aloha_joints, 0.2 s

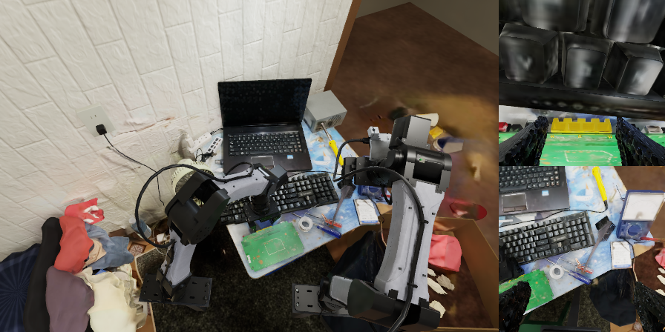R joints -13 76 98 -85 -7 -12, 267 -267 310, 46 3 -89, 2 -100 -3, 94. L joints -42 115 76 -57 14 -66, 220 -26 22, -24 -11 -96, 41 -91 0, 62. Camera -103 9 898, 54 3 -84, 6 -100 1
[-0.734, 2.000, 1.334, -1.002, 0.244, -1.154, 0.66, -0.221, 1.323, 1.703, -1.485, -0.124, -0.210, 1.00]

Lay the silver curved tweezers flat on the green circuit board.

[-0.716, 1.997, 1.363, -1.044, 0.251, -1.130, 0.66, -0.221, 1.323, 1.703, -1.485, -0.124, -0.210, 1.00]
